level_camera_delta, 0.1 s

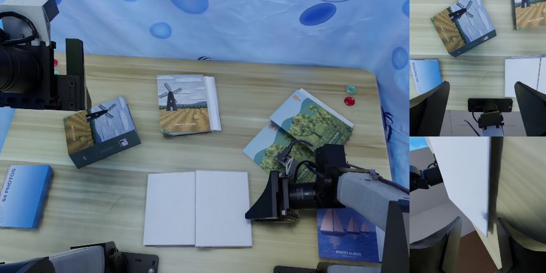R 91 690 77, -87 49 3, 49 87 -4, 46. L -258 417 235, 3 88 47, 100 1 -8, 86. Camera 719, -4 93 37, 100 4 0

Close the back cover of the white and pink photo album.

R479501506505502501501 L500500500500500500501
